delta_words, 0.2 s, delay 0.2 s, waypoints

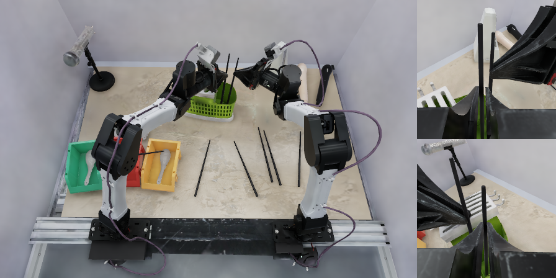R 109 739 663, -81 -8 58, 54 31 79, 6. L 58 734 651, 73 8 68, 68 -12 -72, 6. Camera 975, 0 88 47, 100 0 0

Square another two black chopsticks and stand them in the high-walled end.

R right 3 up 3 near 4 tipaway 3 open 16 L right 4 down 5 near 2 tipaway 2 cw 1 open 15
